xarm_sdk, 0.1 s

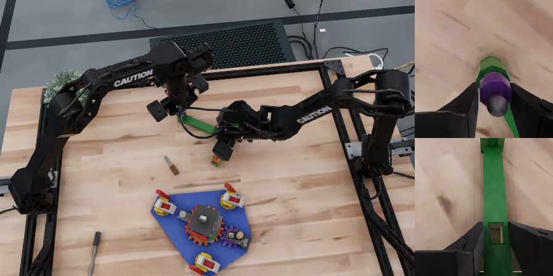R 163 -51 21, 38 60 -71, 85 -53 1, 22. L 227 52 56, -1 1 -100, 53 -85 -1, 24. Camera -247 8 884, 41 -3 -91, -10 -99 -2
right.set_servo_cartesian([163.2, -50.7, 20.9, 179.6, -45.1, 58.3])
right.set_gripper_position(233)
left.set_servo_cartesian([226.6, 51.8, 56.5, -179.4, 0.2, 32.1])
left.set_gripper_position(253)

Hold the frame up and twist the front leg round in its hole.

right.set_servo_cartesian([162.4, -51.8, 19.0, 179.6, -45.0, 58.4])
right.set_gripper_position(120)
left.set_servo_cartesian([226.5, 51.6, 57.6, -179.7, -0.8, 3.6])
left.set_gripper_position(137)
